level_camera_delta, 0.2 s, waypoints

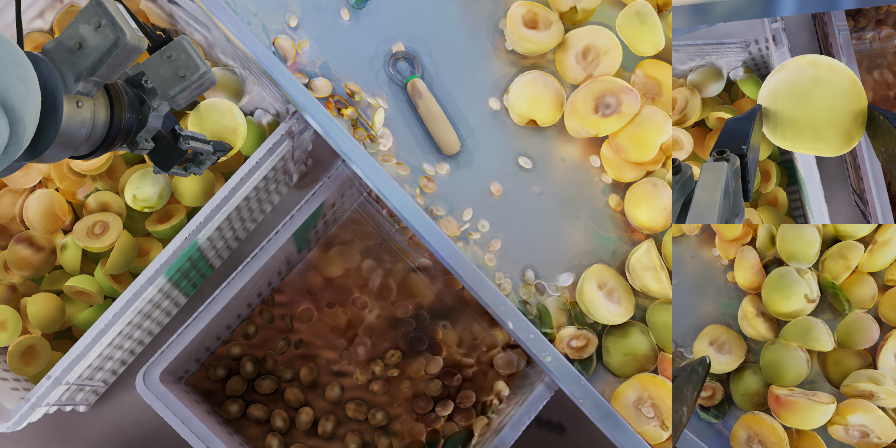R 329 608 77, 11 82 56, 98 -1 -19, 101. L -118 714 282, 38 88 29, 59 0 -81, 53. Camera 767, 0 97 25, 100 0 0

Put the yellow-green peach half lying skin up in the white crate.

L474540520499501501495
